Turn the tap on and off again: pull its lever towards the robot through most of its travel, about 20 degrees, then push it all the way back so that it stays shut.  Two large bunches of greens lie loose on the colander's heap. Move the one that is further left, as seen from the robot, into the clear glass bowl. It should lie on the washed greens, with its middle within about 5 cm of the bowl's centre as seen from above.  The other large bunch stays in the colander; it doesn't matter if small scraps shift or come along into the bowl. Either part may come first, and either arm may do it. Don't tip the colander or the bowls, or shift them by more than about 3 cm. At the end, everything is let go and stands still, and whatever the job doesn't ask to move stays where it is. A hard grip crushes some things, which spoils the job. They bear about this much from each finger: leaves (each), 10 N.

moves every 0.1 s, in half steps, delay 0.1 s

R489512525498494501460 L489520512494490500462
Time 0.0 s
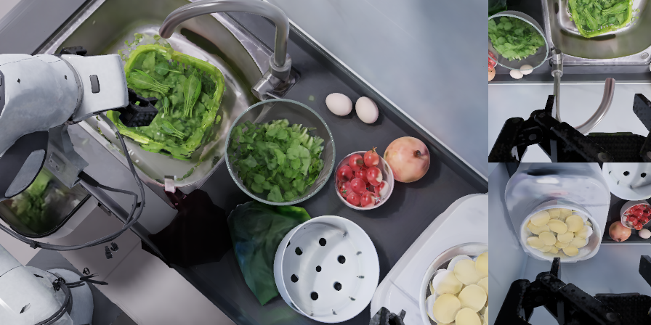C576 R560752253533587537424502565088e448711151 L458754344531588537424499565087e367711224

R479524549495488504460 L478540524487480497462
R473532564495486507460 L473552533486476499466
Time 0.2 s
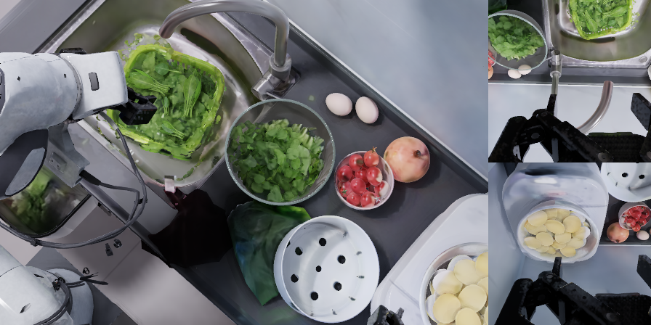C576 R559754256532587537422502562080e450710151 L456757345529589535421502561078e368710224

R481528561497486505460 L479546531487478497476
R479524556497486505460 L478546526487478497487
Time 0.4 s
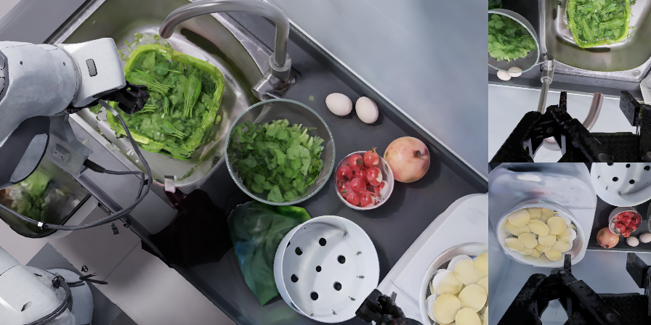C576 R556758262528589537418501558060e454706152 L453762348527590533416505554057e371706225

R475526557497486505465 L476546528488476495500
R475528560497486505474 L476548531487476497500
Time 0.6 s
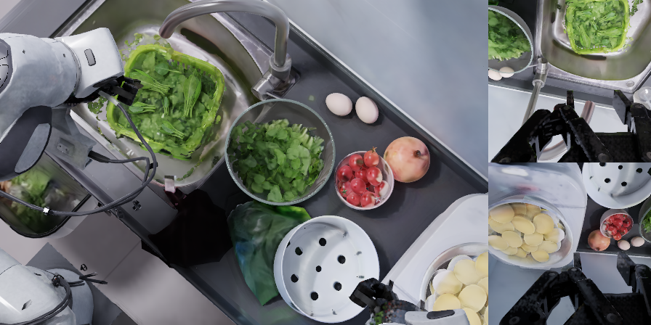C576 R553760268524590537415500553041e459703154 L451767351525592531412509546049e374703227

R478526561495486504484 L478548529487478497500
R476528559495486504493 L478546529487478497500
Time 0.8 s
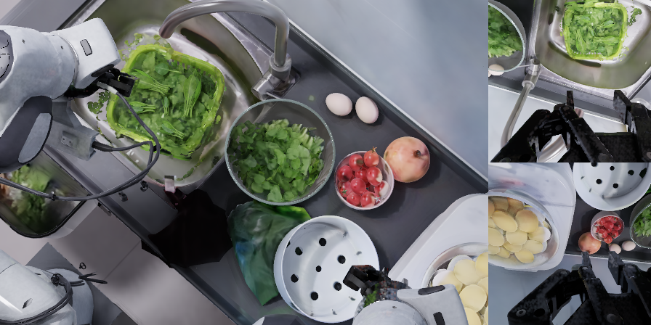C576 R551763274520591537413500549023e463699156 L448772354523593529408512538049e378700229

R476526559497486505500 L476544531486476496500
R476526559497486505500 L476546531487476497500
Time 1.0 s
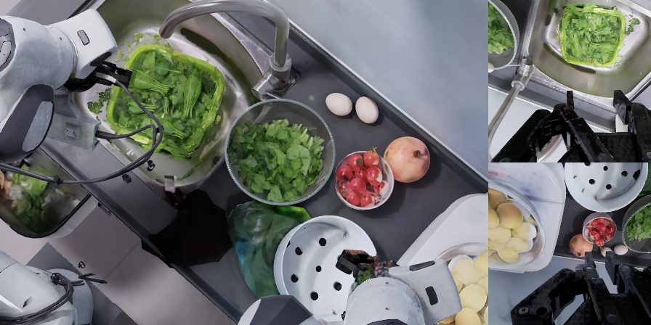C576 R548767280517592536410499544020e468695160 L446777356522594526405514529049e381697232

R478526558497486505500 L477546532487478497500
R476526559497486505500 L478546529487478497500
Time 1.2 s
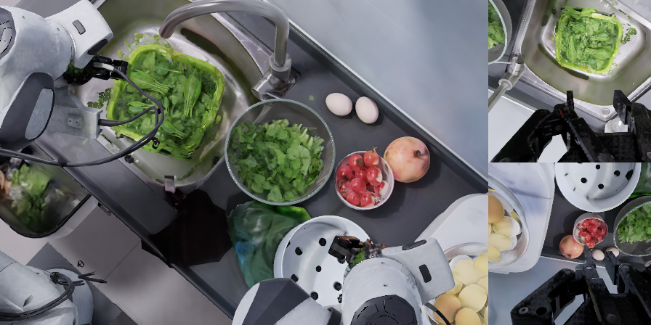C576 R545769286513593535408498539020e472692164 L443782359521595523403516520049e384694237

R476528559497486505500 L475544529486476496500
R476528559495488504500 L476544531486476496500
